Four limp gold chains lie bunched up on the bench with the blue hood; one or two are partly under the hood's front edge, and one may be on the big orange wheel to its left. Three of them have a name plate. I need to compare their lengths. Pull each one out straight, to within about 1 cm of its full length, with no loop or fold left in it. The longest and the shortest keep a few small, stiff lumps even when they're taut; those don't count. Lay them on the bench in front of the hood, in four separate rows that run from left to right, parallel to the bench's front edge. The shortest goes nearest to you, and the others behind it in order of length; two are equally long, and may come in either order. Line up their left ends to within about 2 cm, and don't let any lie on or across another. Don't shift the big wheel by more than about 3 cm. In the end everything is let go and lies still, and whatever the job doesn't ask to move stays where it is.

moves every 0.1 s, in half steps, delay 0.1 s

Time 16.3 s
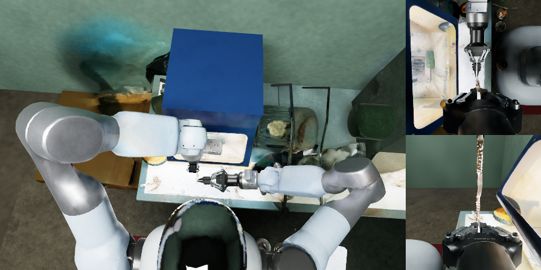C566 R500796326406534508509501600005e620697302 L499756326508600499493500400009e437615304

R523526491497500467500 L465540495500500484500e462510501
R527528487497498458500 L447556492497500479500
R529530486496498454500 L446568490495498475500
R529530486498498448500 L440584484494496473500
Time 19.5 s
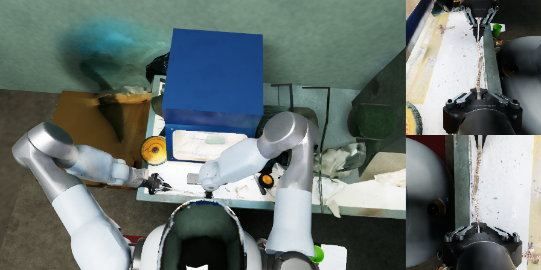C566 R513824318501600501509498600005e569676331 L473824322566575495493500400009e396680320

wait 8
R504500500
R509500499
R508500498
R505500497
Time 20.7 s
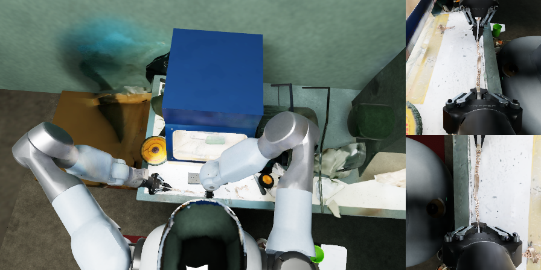C566 R514824319501600502509498600005e569676331 L473824322566575495493500400009e396680320

R501498497500500500514e491490501
R502498499500500500506e489488502
R501498497500498500509 L500500500499500498509
R502500496 L500500500499500498509
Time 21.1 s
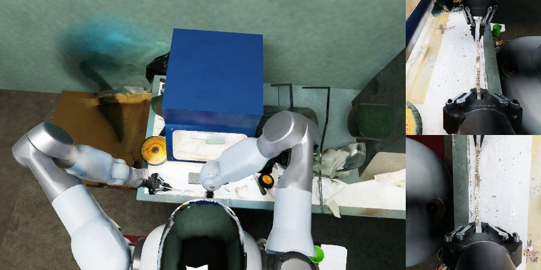C566 R514823319500600502509498600013e568674331 L473824322566575495493500400010e396680320

R501494497 L497494499500500500507
R499488498 L499486498
R504474502500504504500 L507470500499500498500
R506464506500508507500 L514458501499500494500
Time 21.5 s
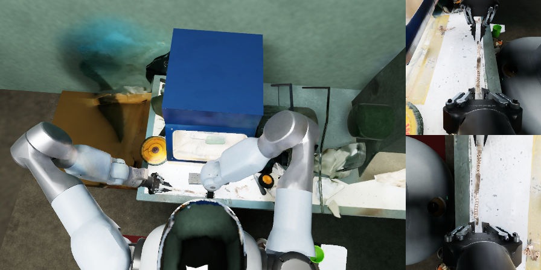C566 R515822318500600502509498600016e570673330 L473822322566575495493500400017e395679319

R521466513502524520500 L541446504500500484500
R531470521505538529500 L562444503499500478500
R558486529511552535500e646500445 L591442505497500467508
R558494533516560544500e658522425 L608444507496500461509e489550493
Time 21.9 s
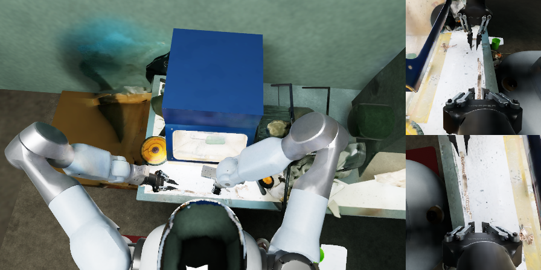C566 R519816323485599507530498595016e588670324 L483812322575566494493500400018e394678318

R571502531521564544500 L611452505496500461511e489568493
R571504526524566542500 L613450511497498458507
R562504520524558534500 L602454508497498463507
R556506516525550527500 L590464504498500469505e505572497
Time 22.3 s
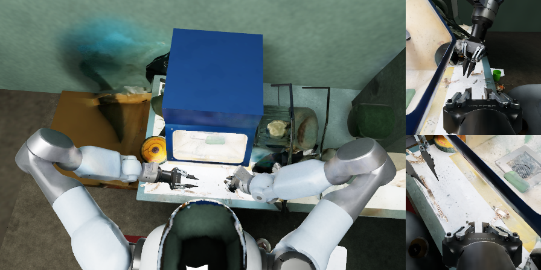C566 R534815334464585540573499568016e617679306 L508800324592539493493499400030e394690318

R535504512517534518500 L559476503499500478500e490564483
R523506503509522511500e521534472 L537484504498498485500
R508500507507510505500e509518488 L515492505500500493500
R504502502 L505498501e496510493
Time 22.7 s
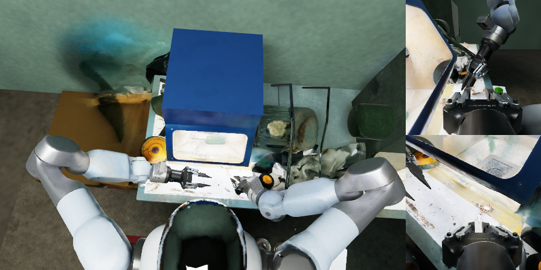C566 R539815336465577553584500555016e625687298 L517796324595529493493500400033e395698317

R499498503 Le493508492
R498498504
R498498504
R498498504
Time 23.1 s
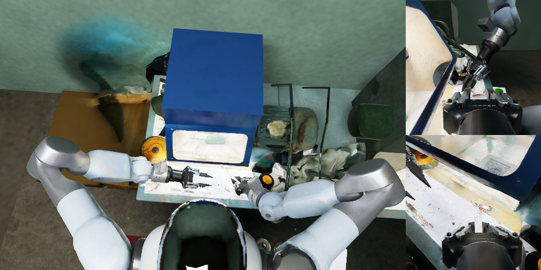C566 R539815336465577554584500554016e625688298 L518796324596529493492500400033e394699317

hold
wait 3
R495512512500498500500
R490524519500494500500
R488532523500492500500
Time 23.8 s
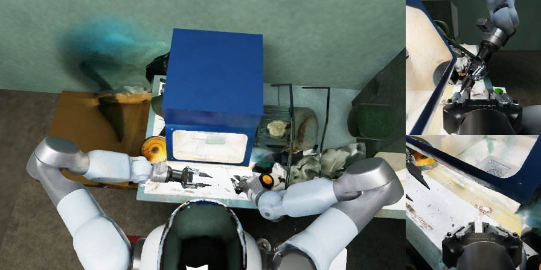C566 R538816338465576554583500555016e624688299 L517796324596529492492500400033e394699316

R490534522498494501500
R493530516
R498524508e474508527
R499518498e476502526
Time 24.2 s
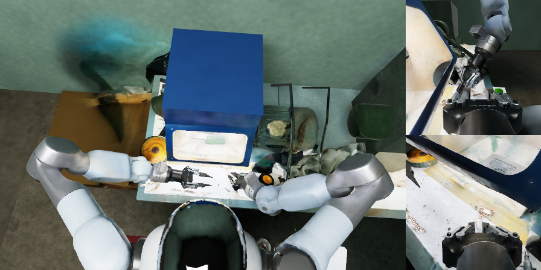C566 R536821342462576553582500558016e620691303 L517796324596529492492500400033e394699316

R502514496
R505508497499500498490
R502504496499500498490
R501504495499500498493
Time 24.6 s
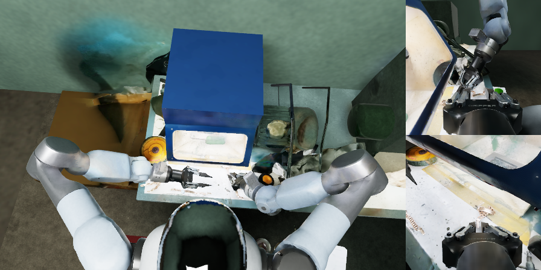C566 R536823342463576553581500558009e618691306 L517796324596529492492500400033e394699316

R501504495
R500504493
R500504493
R500502493
R499500491496498498500
R500498488495498496500
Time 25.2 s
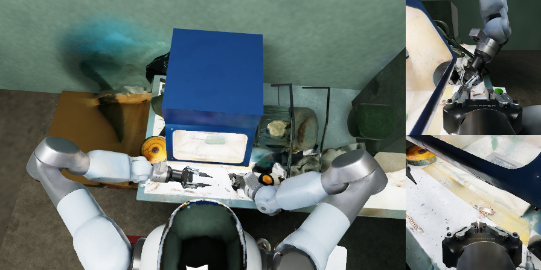C566 R536823342463577552581500558005e617690307 L517796324596529492492500400033e394699316

R498490485490500494500
R496484481485500490500e485464518
R489466481479496484500e478442522
R486450483477492481500
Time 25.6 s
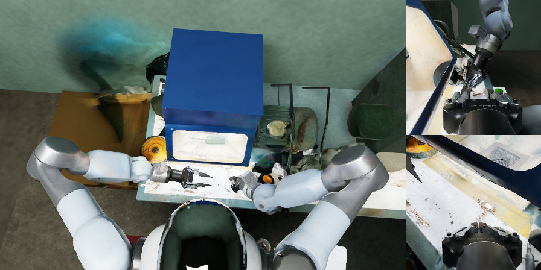C566 R537823337469584544581500558005e615685308 L517796324596529492492500400033e394699316

R480428489474488478500
R478418490469486474500
R475402501473478474500
R477396504476472475500
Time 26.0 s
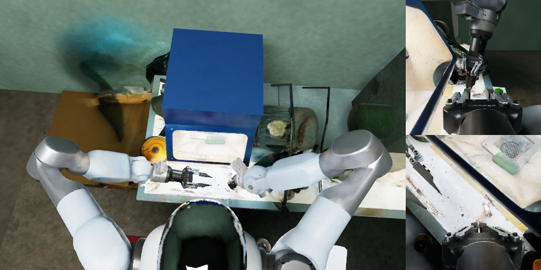C566 R535811331483596520576500565005e608668313 L517796324596529492492500400033e394699316

R483388510483468478500
R484384516489464481500
R486386512496462489500e445384472
R486386508499458494500e453384458
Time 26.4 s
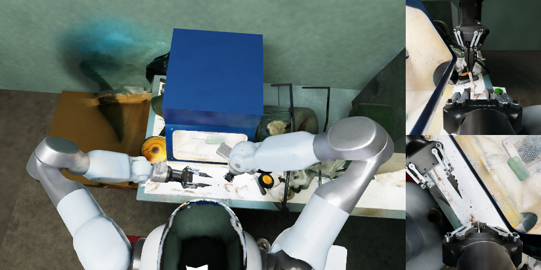C566 R532790329496600503558500581005e598648312 L517796324596529492492500400033e394699316

R493388500501456495500
R488392495503456498500
R485404490503460501500e473412433
R488414491503464501500e473422433
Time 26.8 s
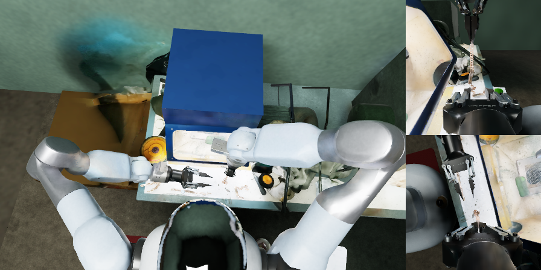C566 R530769327497600501530500595004e591628302 L517796324596529492492500400033e394699316

R492432493504472500500
R490446494504478500500
R490464494501484502500e464456461
R490474499501490502500e452456465
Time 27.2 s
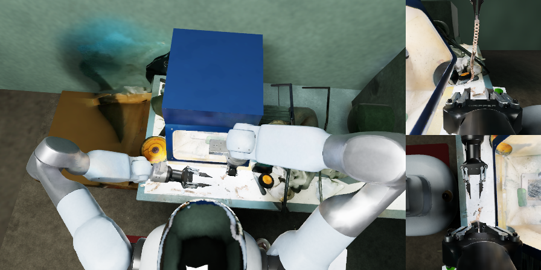C566 R528756324496600500511500599004e586617292 L517796324596529492492500400033e394699316

R500486504
R499494505
R499496503
R498496504
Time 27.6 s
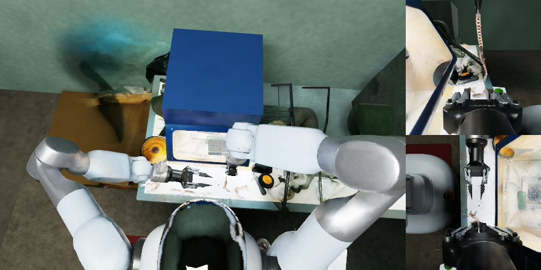C566 R528755324497600501509500600004e582613289 L517796324596529492492500400033e394699316

R498496504
R498496504
R498498504
hold
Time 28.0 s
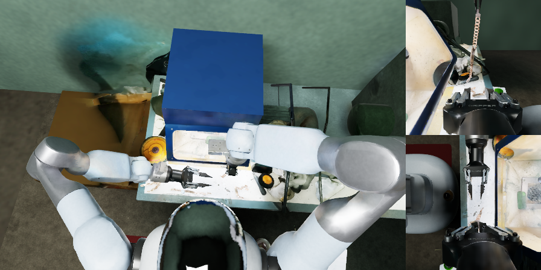C566 R528755324497600501509499600004e582613289 L517796324596529492492500400033e394699316

hold
hold
hold
hold
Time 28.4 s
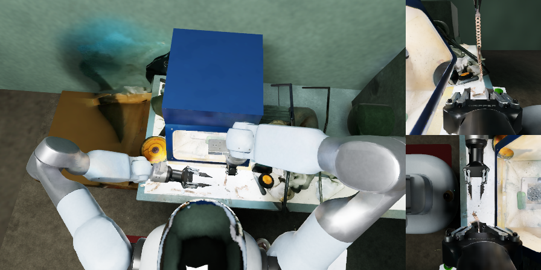C566 R528755324497600501509499600004e582613289 L517796324596529492492500400033e394699316

hold
hold
hold
hold
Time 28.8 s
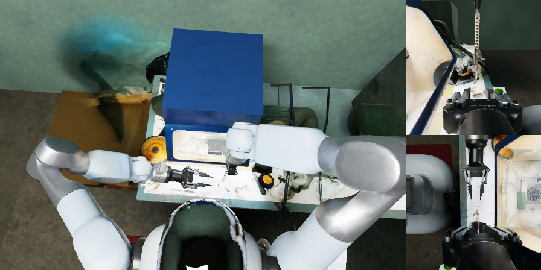C566 R528755324497600501509499600004e582613289 L517796324596529492492500400033e394699316

hold
hold
hold
hold
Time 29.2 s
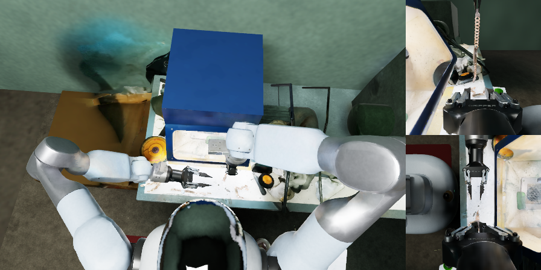C566 R528755324497600501509499600004e582613289 L517796324596529492492500400033e394699316

hold
hold
hold
hold
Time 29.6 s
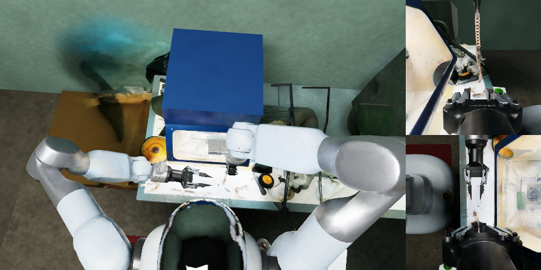C566 R528755324497600501509499600004e582613289 L517796324596529492492500400033e394699316

hold
hold
hold
hold
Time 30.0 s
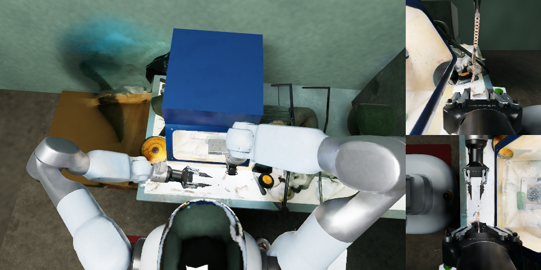C566 R528755324497600501509499600004e582613289 L517796324596529492492500400033e394699316

hold
hold
hold
hold
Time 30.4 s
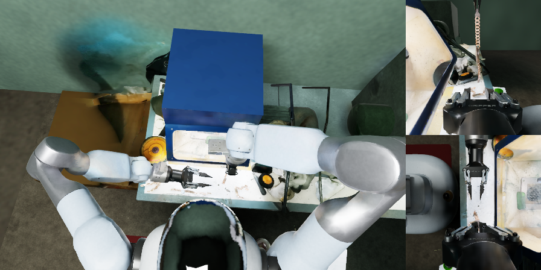C566 R528755324497600501509499600004e582613289 L517796324596529492492500400033e395700317

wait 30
L512500500
L523500500
L547502498e509530499
L562504496e513542499
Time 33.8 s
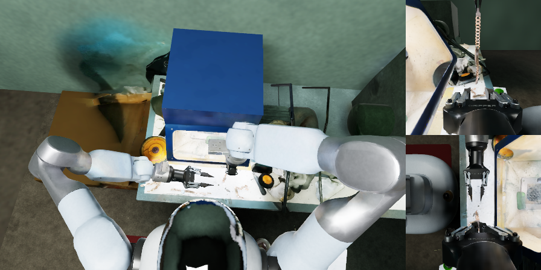C566 R528755324497600501509499600004e582613289 L520796325595529493492500400033e396701317

L555500496499500498495
L538498499499500498495
L517502502500498500474
L506502499500500500476e497510495
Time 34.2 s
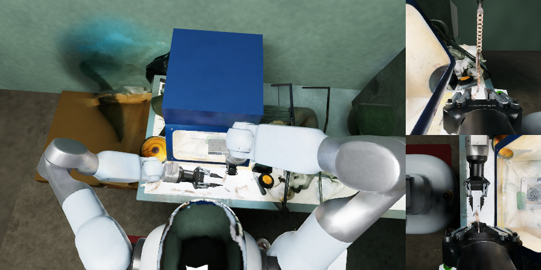C566 R528755324497600501509499600004e582613289 L529797324596529493493500400025e398706318

L502500496500500500485e496508493
hold
hold
hold
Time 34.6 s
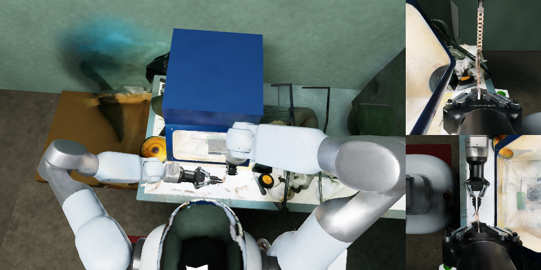C566 R528755324497600501509499600004e582613289 L529797324596529493493500400006e398707317

hold
hold
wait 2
L500500500500500500505
R500506500502500503500 L489506502499500505500
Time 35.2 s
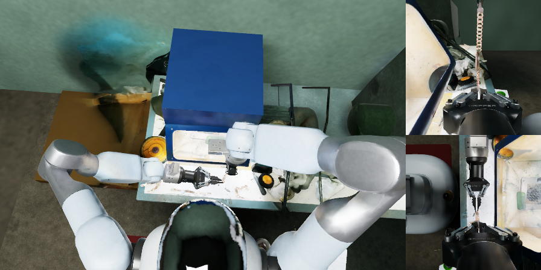C566 R528755324497600501509499600004e582613289 L530797324596529493493500400006e397706317

R500512500501500506500 L479510500500500512500
R500528493500500512500e499504505 L456516504501500522500
R499540494500500516500e505510513 L441520506504500530500
R504558491499500519500 L424524509504500539500e461450476
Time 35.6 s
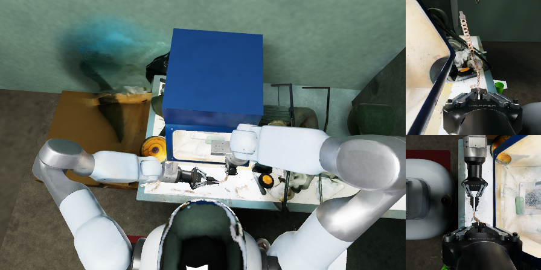C566 R527758325490599503508498600002e583614290 L523800324591540493493499400006e395703316

R500500500500500500500 L500500500500500500500
R500500500500500500500 L500500500500500500500
R488498516506496506500 L484520496499500510500
R505512497 L483502507501500506500
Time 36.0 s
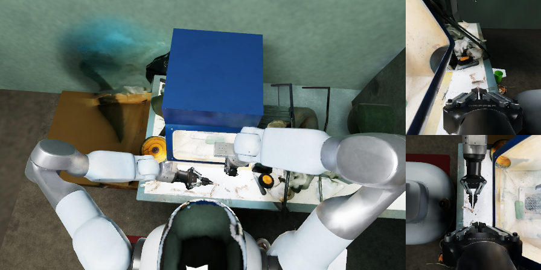C566 R526762326484599505508497600002e584615291 L517804325586551494494499400005e392700314

R502502496
hold
hold
hold
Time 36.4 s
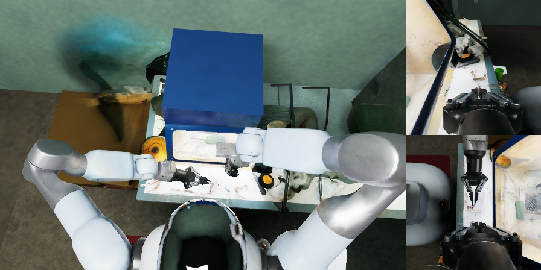C566 R526762326484599505508497600002e585616292 L517804325586551494493499400005e392699314

hold
hold
hold
hold
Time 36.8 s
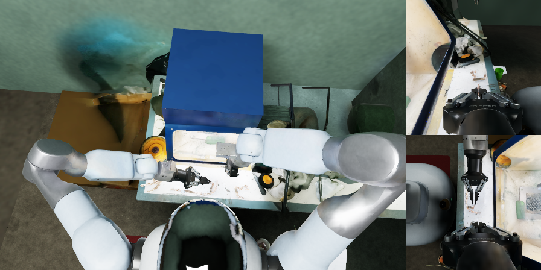C566 R527762326484599504508497600002e586616292 L517803325586551493493499400005e392699314

hold
hold
hold
hold
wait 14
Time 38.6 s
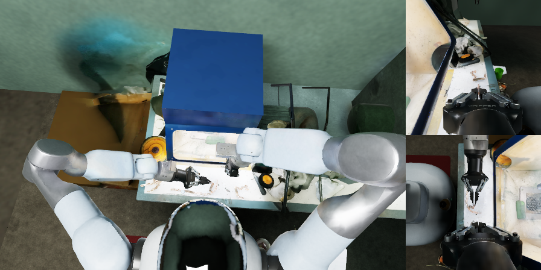C566 R527762326484599504508497600002e586616292 L517803325586551493493499400005e392699314

hold
hold
hold
hold
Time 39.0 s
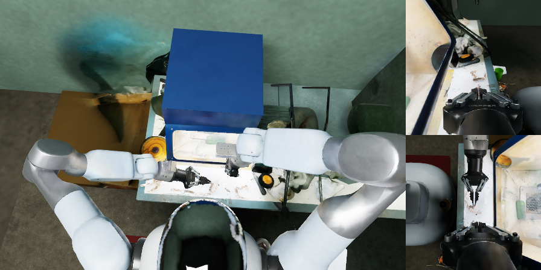C566 R527762326484599504508497600002e586616292 L517803325586551493493499400005e392699314

hold
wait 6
R498506501 L493502500500500504500
R497512499500500504500 L487502501500500507500
R496526500501500509505 L473500502502500515500
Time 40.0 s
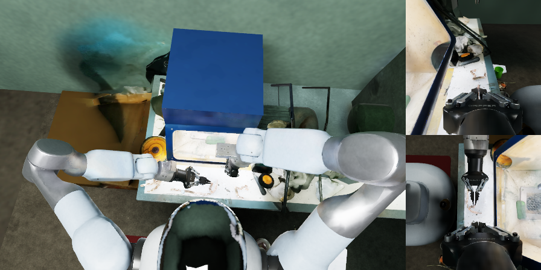C566 R526763326483599504508497600002e586617293 L516804325585552493493499400005e391698314

R497538499500502512505 L459502505503500521500
R497550495499502514506 L446500506504500530500
R495556496499502519505 L434502506502500536500
R494558494499502519505e550564534 L430498506503500537500e480460481
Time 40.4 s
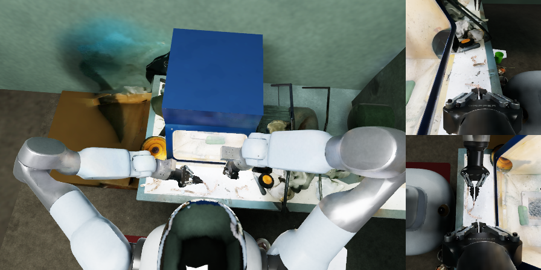C566 R525770326474596505508497600004e591624298 L506806326574567494493499400005e389691313

R495558496499502519500e549568532 L429500509504500539500e483468482
R495558499499502519500 L431498508504502539500
R498560501498502517500 L432498510504502539500
R497560502501502518500 L433504509506502538500
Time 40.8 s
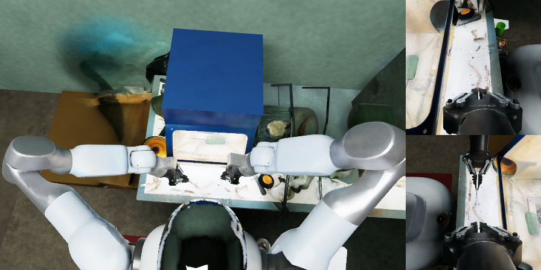C566 R523782324461592504508499600006e600637304 L490807327551586495493499400005e387684311

R498560504501502518500 L439506506505502536500
R497558499500502516506 L451514503503502533500
R496556505499502514506e530574515 L460522502503500529500
R493552504500502512505e524570514 L474534499502500524500
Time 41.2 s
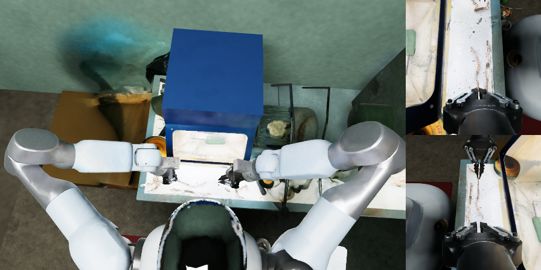C566 R522793324449586505508500600009e605650309 L478809328527596498493500400005e391679315

R488548507502502511500 L483542498501500522500e567492556
R482544506502502511500 L491546496500500521500e579492561
R483544507501502509500 L488544503503502521500
R483544507502500508500 L488540503501502518500
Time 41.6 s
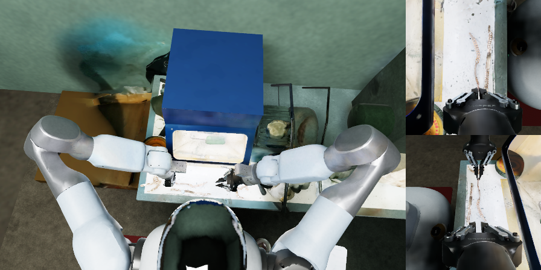C566 R519802323442582505509501600012e607662312 L475817328512599499493500400005e403679325

R483544507502500508500 L494534497501500513500e565498536
R487540505502502508500e504554507 L494524501503500510500e556488530
R488536507502502508500e505548504 L494514501501502506500
R491524508 L495506503
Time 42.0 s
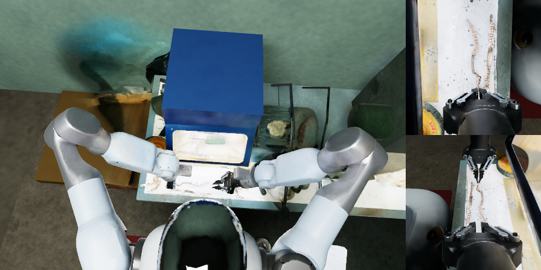C566 R516810323438578505509501600012e607672315 L474823327503600499493500400005e414679331

R494516510 L498502504e533476513
R496506509 Le532476512
R498502508 L495500507
R500500507
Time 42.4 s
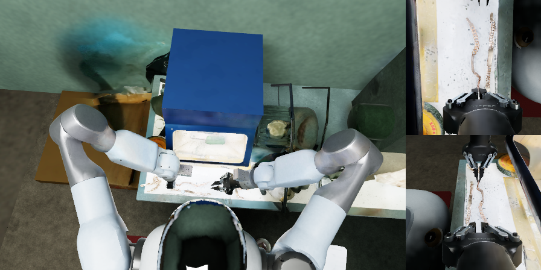C566 R515813323437577506510501600012e607676315 L474823328502600499492500400005e418676333

R500500507
R500498507
R500500507
R499498505
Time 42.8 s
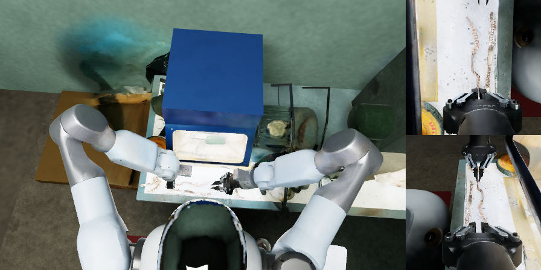C566 R515813323437577506510500600012e607676315 L473823328503600499493499400005e418676333

R498498504
R498500501
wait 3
R498510513507496500506
R493520525514492501506
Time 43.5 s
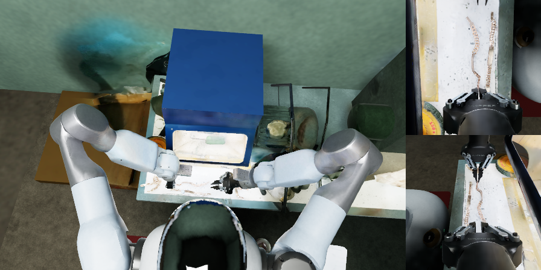C566 R515814325436577507509498600013e606677316 L473823328503600499493500400005e419676333

R491528528516490500505
R491532528513492499500
R493530520507496500500
R495526512
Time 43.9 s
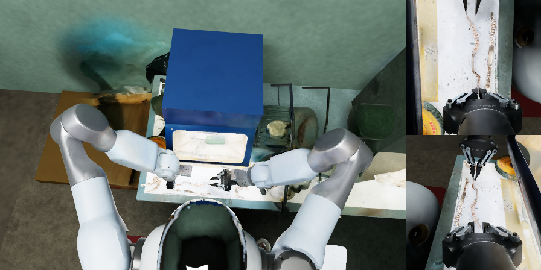C566 R513819330436576511503489599018e603681318 L473823328503600499493500400005e419676333

R498522504
R497520502
R497516499
R498510501
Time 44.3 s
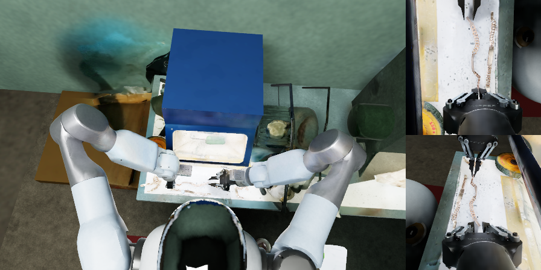C566 R513823330436576511503489599018e601684319 L473823328503600499493500400005e419676333

R500504500500498500488
R502504499499498498488
R502502499499500498492
hold
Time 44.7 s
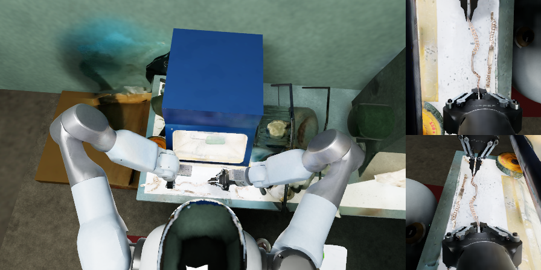C566 R512823331436576510503489599007e601685320 L473823328503600499493500400005e419676333

hold
hold
R502500496497500499506
R503498494497502499500
R505496485493504500500
